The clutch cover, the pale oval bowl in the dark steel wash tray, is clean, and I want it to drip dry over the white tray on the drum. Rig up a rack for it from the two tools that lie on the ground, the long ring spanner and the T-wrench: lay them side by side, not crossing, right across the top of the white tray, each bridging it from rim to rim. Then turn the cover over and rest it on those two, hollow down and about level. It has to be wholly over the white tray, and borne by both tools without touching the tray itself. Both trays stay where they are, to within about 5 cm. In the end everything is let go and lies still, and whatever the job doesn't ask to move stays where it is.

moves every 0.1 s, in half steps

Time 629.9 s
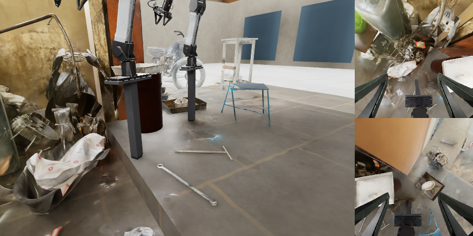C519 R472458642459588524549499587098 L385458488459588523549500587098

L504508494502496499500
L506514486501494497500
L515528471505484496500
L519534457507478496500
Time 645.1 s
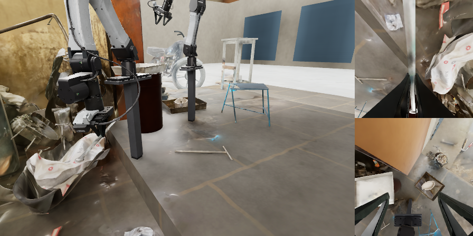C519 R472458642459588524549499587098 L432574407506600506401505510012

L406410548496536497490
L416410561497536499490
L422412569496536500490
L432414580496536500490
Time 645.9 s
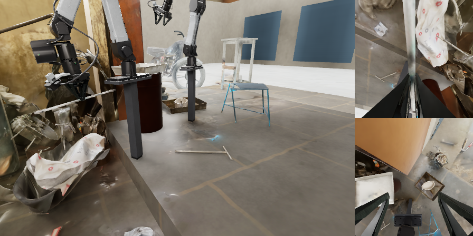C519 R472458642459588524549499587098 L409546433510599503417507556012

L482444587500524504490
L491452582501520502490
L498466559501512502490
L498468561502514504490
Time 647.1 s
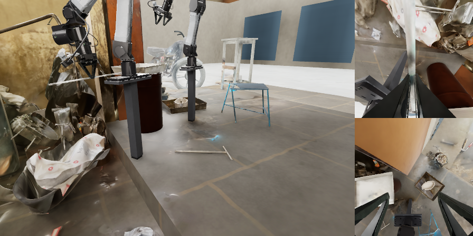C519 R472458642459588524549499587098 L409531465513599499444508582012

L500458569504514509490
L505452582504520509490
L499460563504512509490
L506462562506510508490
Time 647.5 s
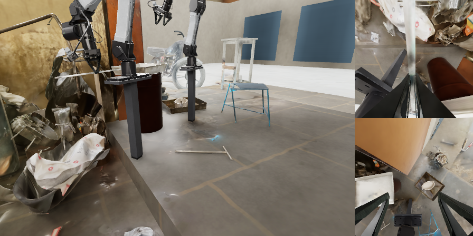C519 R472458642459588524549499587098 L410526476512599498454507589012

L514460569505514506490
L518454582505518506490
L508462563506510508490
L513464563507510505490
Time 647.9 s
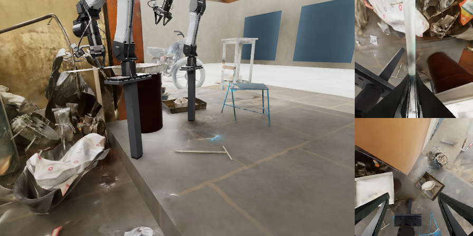C519 R472458642459588524549499587098 L413522486510599498464506593012

L523462569506514504490
L525458583507520505490
L519468562506512504490
L524472559504512503490
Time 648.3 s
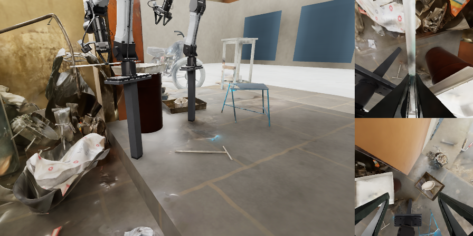C519 R472458642459588524549499587098 L416518497508600498475504597012

L532474565503516501490
L534470579504520503490
L526474558504512503490
L528474558503514501490
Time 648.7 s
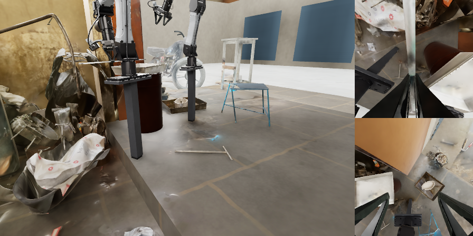C519 R472458642459588524549499587098 L421516508507600498487503599012

L533474564503518501490
L539474579504522503490
L530478557504516503490
L530480557504516503490
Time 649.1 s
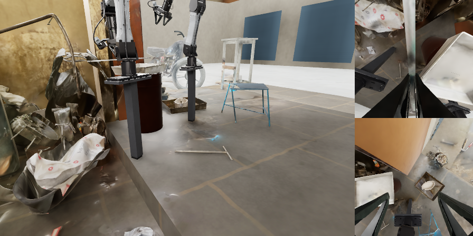C519 R472458642459588524549499587098 L426514518506600498499503600012

L533482564504518503490
L540482578504524503490
L529484555504518503490
L527486556502518504490
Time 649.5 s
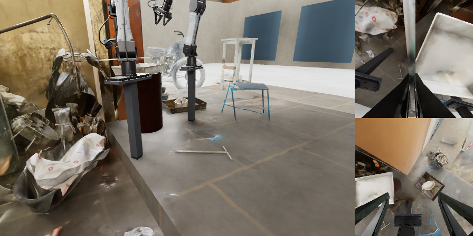C519 R472458642459588524549499587098 L431514529505600497511502599012

L528486566503520505490
L535488581503526505490
L526490554503520505490
L525494552503520505490
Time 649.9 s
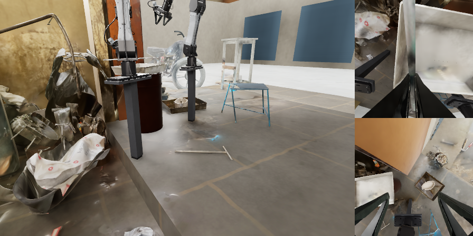C519 R472458642459588524549499587098 L435514539504600497520502598012

L524498559503524505490
L525500561503524505490
L525508550503524505490
L519508544503520505490
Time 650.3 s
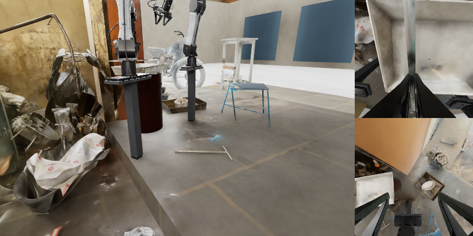C519 R472458642459588524549499587098 L439517547503600496531503595012

L516506537503516505490
L511508528504512505490
L507510519504510505490
L504510513504508503490
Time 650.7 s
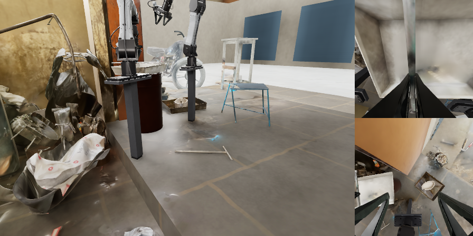C519 R472458642459588524549499587098 L440520551501600496534503594012

L507508505502508504490
L507510501501506502490
L507512496499506503490
L509518491496506502490
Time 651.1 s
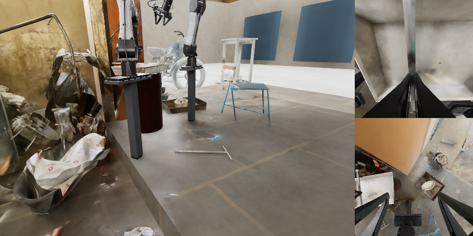C519 R472458642459588524549499587098 L439522553501600499535501594012

L509516487496506502490
L509516487496506502490
L508512489496506502490
L508510489496506502490
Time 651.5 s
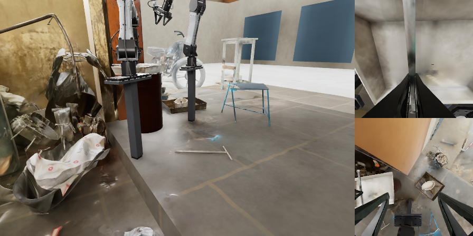C519 R472458642459588524549499587098 L439524553501600499535501594012

L508508489496506502490
L508506489496506502490
L508506489496506502490
L508506489496506502490
L508506489496504502490
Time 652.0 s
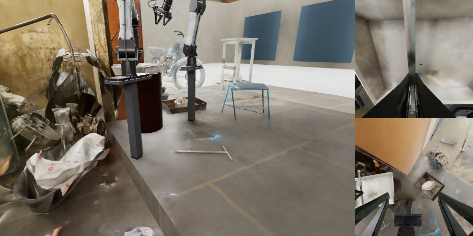C519 R472458642459588524549499587098 L440524553501600499536501593012

L505504491
L505504491
L505504491
L505504491496502502525
L504504489496502502525
L503502492498502501518
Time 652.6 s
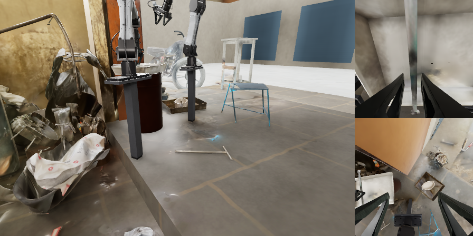C519 R472458642459588524549499587098 L441525552500600497537503593035

hold
L498494501
L499494503
L497490504
L497486504
L498474505
L497464508
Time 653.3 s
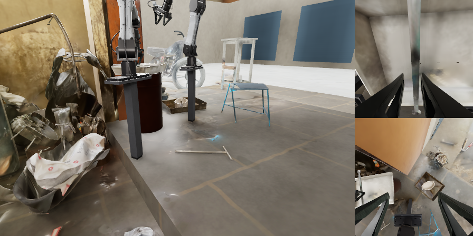C519 R472458642459588524549499587098 L441525551500600495538505593035

L496446515
L497430521509500500500
L505426515512506501500
L513426505512512501500
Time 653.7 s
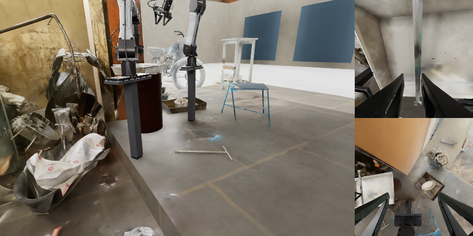C519 R472458642459588524549499587098 L441519549500600492539507592035

L531432487513524500500
L544438476513532500500
L554454456511540499500
L558474441504542500500
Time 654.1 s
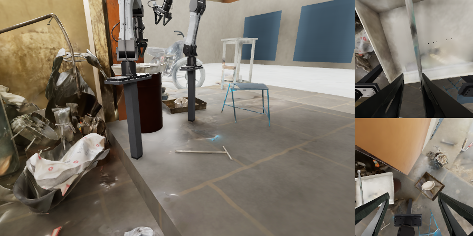C519 R472458642459588524549499587098 L449512544499600497554503584035

L543486450502534499500
L543490452502536499500
L548494448502538499500
L544494458504532500500
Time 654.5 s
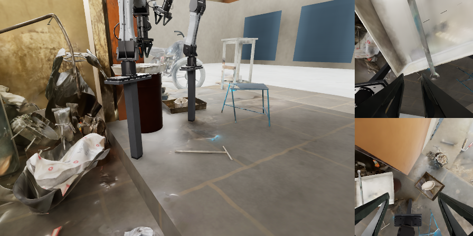C519 R472458642459588524549499587098 L457512535499600495570504571035

L545498460506534499500
L549504458506538499500
L540502463504532498500
L543506466504534498500
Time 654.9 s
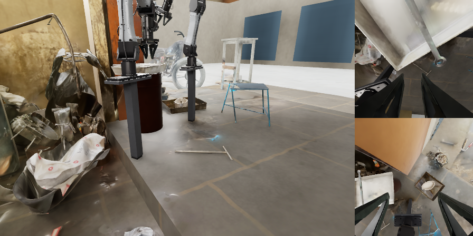C519 R472458642459588524549499587098 L464514528498600496582504557035

L548514461505536497500
L541512466504530498500
L541516465504532498508
L548522466505536497508
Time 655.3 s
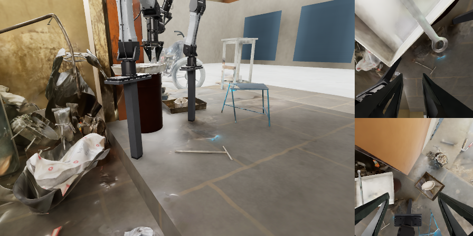C519 R472458642459588524549499587098 L471518522497600497591504540041

L538516468504530498500
R504508503500502500500 L540520467502532499500
R506518504497506499500 L544528467504536498500
R506518504 L539524470503530496500
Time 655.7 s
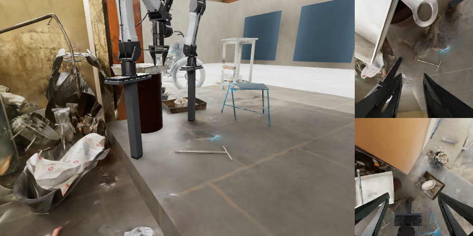C519 R472460642460589523549499587098 L479523515497600498598504522042

R514530506498512501500 L536528469501530497500
R521544512496518502500 L545534469503534496500
R525540510496518500500 L540530472501530497500
R527548514495520498500 L532534471498528501500
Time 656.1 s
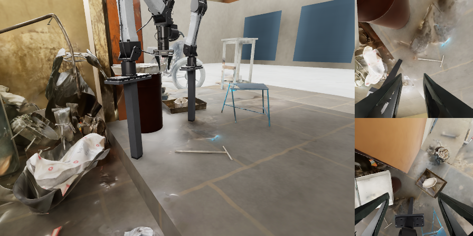C519 R474468643463590523554501584098 L485528511498600500600502504042

R528558515496524500500 L532540473498528501500
R535572516493526499500 L535548467496532502500
R537574517492528497500 L533548468496532502500
R536574518492528497500 L532548469496532502500
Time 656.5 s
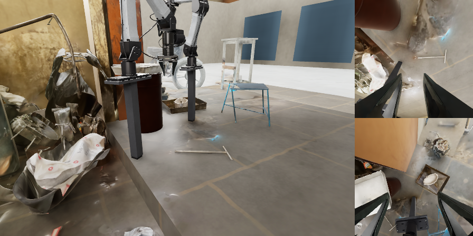C519 R478480646466591523564504577098 L491536506498600501599502487043

R536576518492528497500 L532548469496530502500
R528554513495522498500 L522536476496522502500
R528552511495524498460 L520538477496522502500
R528558515497526499460 L524542477498526501500
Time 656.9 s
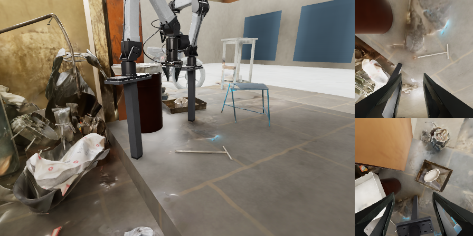C519 R482491648470593522572506569068 L496542503498600501596502473043

R536572518494528496482 L530552470498530501500
R531554514494522496500 L519538475496524502500
R531554514494522496473 L518538478496522502500
R528564517495524498473 L525544479498526501500
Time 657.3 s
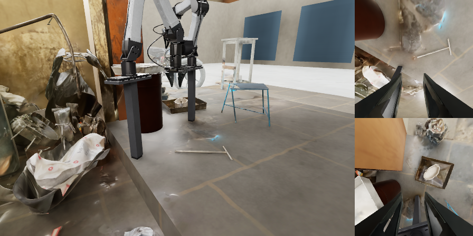C519 R486501650473594523579508561038 L501549500498600501591502460043

R535582516491528495487 L528554471496530502500
R529562510493522495500 L517542476497524504500
R529562510490522494500 L518542478496524502500
R530566516493524495500 L524546477498526501500
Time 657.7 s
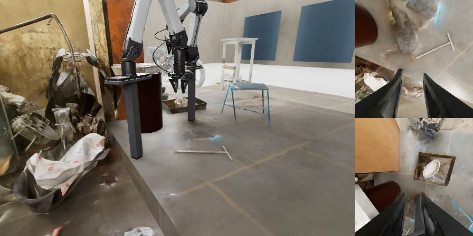C519 R490512652477595522585509552032 L505556496498600501585502447043

R537584517490528494500 L527556473496530502500
R533564508493524495500 L522540481496522502500
R533562508493524495500 L528538484497524499500
R531566514493524495500 L542542486500526496500
